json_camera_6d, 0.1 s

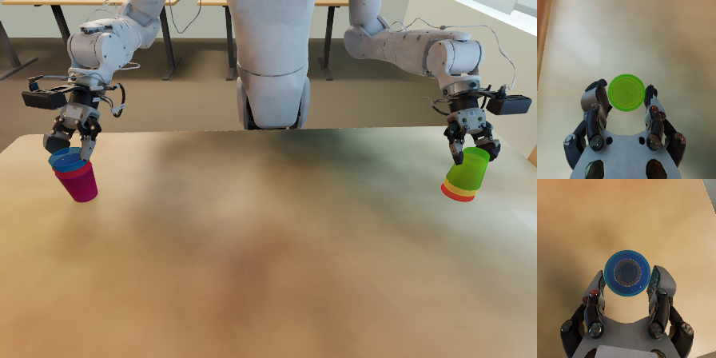R -438 -52 695, -20 97 -10, -96 -18 22, 75. L 469 -45 724, 12 99 -11, -99 10 -13, 60. Camera 509, 1 -78 -62
{"right": {"position": [-0.438, -0.052, 0.695], "rotation": [-0.197, -0.139, -0.971, -0.959, -0.178, 0.220], "gripper": 0.075}, "left": {"position": [0.469, -0.045, 0.724], "rotation": [0.120, -0.119, -0.986, -0.986, 0.101, -0.132], "gripper": 0.060}}

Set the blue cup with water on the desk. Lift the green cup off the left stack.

{"right": {"position": [-0.437, -0.068, 0.682], "rotation": [-0.198, -0.129, -0.972, -0.959, -0.180, 0.219], "gripper": 0.061}, "left": {"position": [0.468, -0.061, 0.710], "rotation": [0.120, -0.119, -0.986, -0.986, 0.101, -0.132], "gripper": 0.046}}
